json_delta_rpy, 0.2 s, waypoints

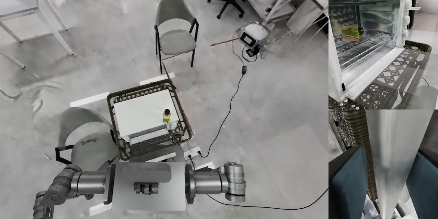R 131 -63 28, 56 72 -42, -45 -16 -88, 27. L 108 231 224, 76 -64 -6, -65 -76 -2, 82. Camera 59 -47 1412, 34 -1 -94, 0 -100 2

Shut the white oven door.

{"right": {"position": {"x": 0.0, "y": -0.3, "z": 12.9}, "rotation": {"roll": 0.3, "pitch": -0.9, "yaw": -0.4}}, "left": {"position": {"x": 1.0, "y": -0.1, "z": 0.2}, "rotation": {"roll": -0.1, "pitch": 0.1, "yaw": 0.1}}}
